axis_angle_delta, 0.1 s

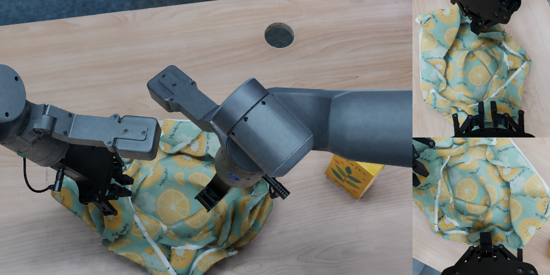R 392 48 118, 12 13 -98, 62 -78 -3, 0. L 416 176 113, -12 -49 -87, -97 24 1, 10. Camera 113 99 941, 40 -5 -92, -12 -99 0

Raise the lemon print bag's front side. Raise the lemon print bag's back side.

right position: 1.5 -0.1 1.5; rotation: 0.41 0.15 -0.90 6.1
left position: -1.4 -0.1 0.4; rotation: 0.00 0.00 1.00 9.0; gripper: 1.9
